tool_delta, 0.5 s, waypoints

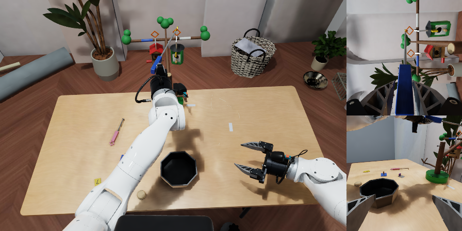R 230 822 401, -90 20 39, 40 0 92, 79. L -66 661 675, -14 11 98, -3 99 -11, 22. Camera 974, -1 82 57, 100 1 0

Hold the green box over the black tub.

R500500500500500500501 L499486497500500499478
